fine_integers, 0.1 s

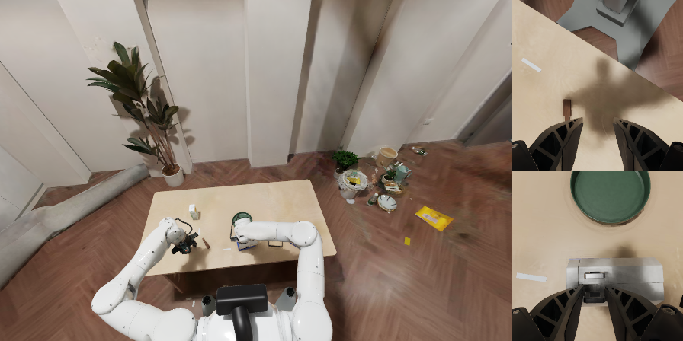R 464 6 90, 27 6 -96, 21 -98 0, 20. L 419 292 123, 2 -17 -99, -55 82 -15, 30. Camera -78 -30 1257, 68 -5 -73, -7 -100 0
46418,588,8988,-30605,-3266,-4326,1998,41874,29184,12311,8929,-29664,2634,3035

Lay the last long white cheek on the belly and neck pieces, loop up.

46401,495,8765,-30611,-3256,-4327,3045,41869,29193,12300,8926,-29665,2634,3014
